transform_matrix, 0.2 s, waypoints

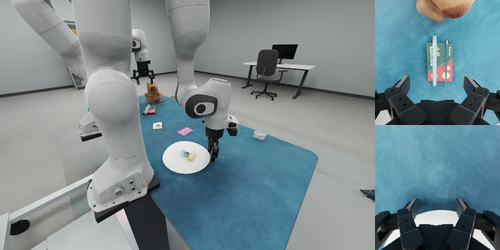R 323 -338 20, -1 1 -100, -61 -79 0, 60. L 322 358 210, 0 0 -100, 85 -53 0, 85. Camera -63 -669 450, 53 70 -49, 80 -60 0
right matrix: 0.792 -0.610 -0.010 0.323 -0.610 -0.792 0.005 -0.338 -0.011 0.002 -1.000 0.020; gripper: 0.060
left matrix: 0.533 0.846 -0.003 0.322 0.846 -0.533 -0.003 0.358 -0.004 -0.001 -1.000 0.210; gripper: 0.085

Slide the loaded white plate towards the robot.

right matrix: 0.793 -0.609 0.001 0.330 -0.609 -0.793 0.000 -0.339 0.001 -0.001 -1.000 0.023
left matrix: 0.535 0.845 -0.004 0.321 0.845 -0.535 -0.003 0.358 -0.005 -0.001 -1.000 0.211
